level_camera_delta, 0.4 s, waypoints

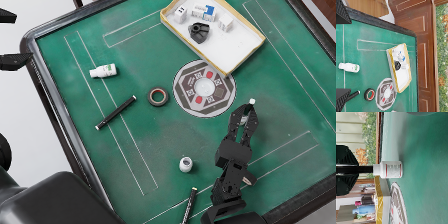R 213 863 292, 36 26 89, -93 0 38, 16. L -333 714 432, 71 59 38, 46 3 -89, 108. Camera 968, 0 95 32, 100 0 0

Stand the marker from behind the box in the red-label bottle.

R498501500500500500530
